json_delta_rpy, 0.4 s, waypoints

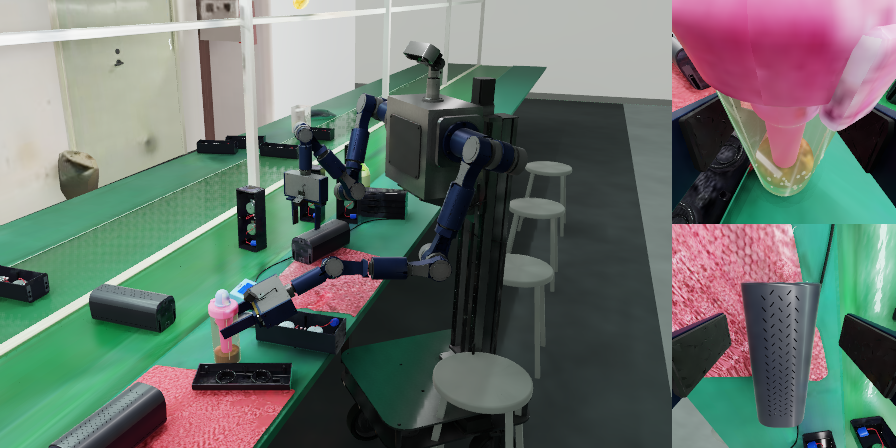R 338 -221 140, 0 -1 -100, 57 -82 0, 86. L 728 341 114, 92 -3 -38, -4 -100 0, 66. Camera 953 1735 884, -33 -88 -34, -94 35 0

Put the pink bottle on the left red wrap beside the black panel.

{"right": {"position": {"x": 0.0, "y": -0.1, "z": 0.0}}, "left": {"position": {"x": -6.4, "y": 44.7, "z": 2.4}, "rotation": {"roll": -0.3, "pitch": -0.6, "yaw": 3.9}, "grip": 0.57}}
